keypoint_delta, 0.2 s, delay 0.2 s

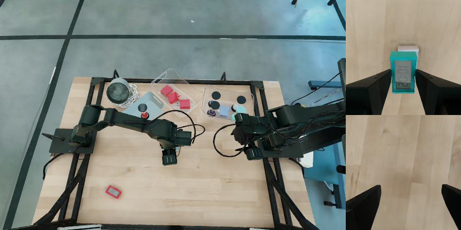R 271 763 225, -41 91 -6, -14 1 99, 65. L -11 876 228, 8 100 1, -12 0 99, 33. Camera 935, 1 91 41, 100 -1 0

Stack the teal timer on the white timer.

R500500500500500496499500504 L508521512504500467497500533
